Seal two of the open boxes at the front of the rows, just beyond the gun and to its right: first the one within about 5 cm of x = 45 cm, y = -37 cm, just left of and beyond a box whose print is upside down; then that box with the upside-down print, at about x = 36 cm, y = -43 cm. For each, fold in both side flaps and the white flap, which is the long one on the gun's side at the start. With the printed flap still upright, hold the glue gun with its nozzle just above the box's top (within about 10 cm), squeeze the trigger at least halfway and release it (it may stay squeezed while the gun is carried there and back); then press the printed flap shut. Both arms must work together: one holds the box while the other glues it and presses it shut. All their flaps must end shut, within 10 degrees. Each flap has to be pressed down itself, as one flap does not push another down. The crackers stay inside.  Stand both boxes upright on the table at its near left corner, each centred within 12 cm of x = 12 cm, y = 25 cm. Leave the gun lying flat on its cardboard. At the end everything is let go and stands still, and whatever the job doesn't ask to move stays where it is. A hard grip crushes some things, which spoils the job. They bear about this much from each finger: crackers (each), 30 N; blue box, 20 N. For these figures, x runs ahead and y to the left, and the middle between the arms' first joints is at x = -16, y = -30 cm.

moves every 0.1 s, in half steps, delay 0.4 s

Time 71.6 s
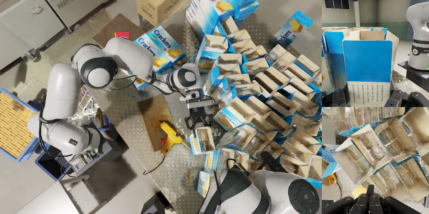C575 R572701232500600501564501423000e485624149 L550743274516517403401501484057e440664331

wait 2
R490506527 L498494506
R479510554 L496490512
R472514573 L496486516
R485508548 L497488510
R488504543 L496494522500498500500
R480506555 L493498537500496500500
R472512573 L488498551500494500500
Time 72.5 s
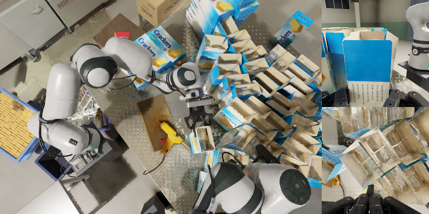C575 R569703241500600501564500423000e487624152 L550742276516517403401501484057e439664332

R485510548 L489496532
R488506543 L491498526500490500500
R481506553 L491498530500482500500
R472514573 L485498546500478500500
R485512548 L486496529498486499500
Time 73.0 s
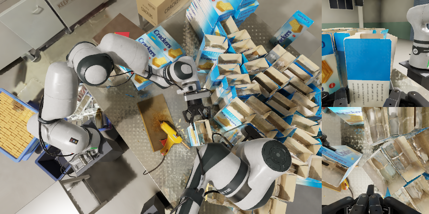C575 R564705253500600501564500423000e491623158 L548741284519517403402501481057e436663333

R491508543 L494496525498486499500
R487510552 L495498531500482500500
R479518574 L486498547501478498500
R489516549 L488496531500486500500
R497512542 L492498524500486500500
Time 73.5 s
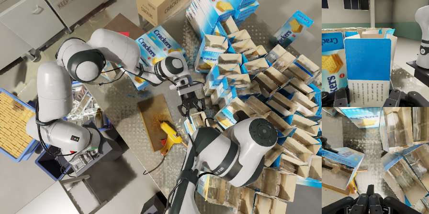C575 R560708266500600501564501423000e495624165 L545741293532517407405501468057e429658334

R490514552 L495498531500482500500
R485524568 L487498542501480498500
R494520550 L486496529498486499500
R503504517 L495496528500486500500
R503494500 L495498531500484500500
